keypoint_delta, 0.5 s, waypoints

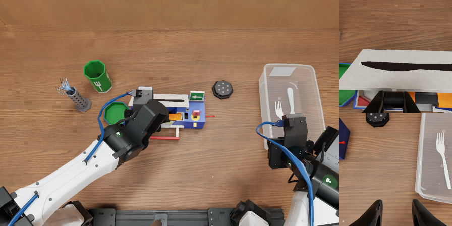R 285 648 158, -5 82 57, 100 0 9, 29. L -78 699 275, 2 70 71, 100 0 -3, 18. Camera 861, -1 94 35, 100 1 0

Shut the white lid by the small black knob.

R500500500496500500504500501 L497552473496501499505501499
